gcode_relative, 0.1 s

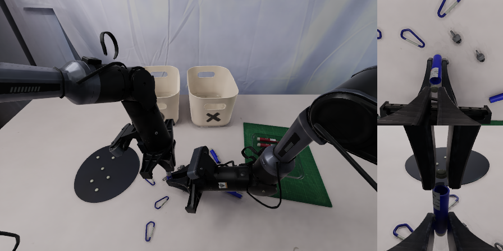R 255 41 54, 21 91 -36, 97 -23 -2, 12. L 257 48 118, -7 -24 -97, 97 -22 -2, 7. Camera -9 1 493, 74 -1 -68, -1 -100 0

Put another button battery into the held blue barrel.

T1 G91 G1 X0.0 Y0.0 Z0.0 A0.0 B0.0 C0.0 S0.0
T2 G91 G1 X0.5 Y-0.1 Z-1.8 A0.0 B0.0 C0.0 S0.0
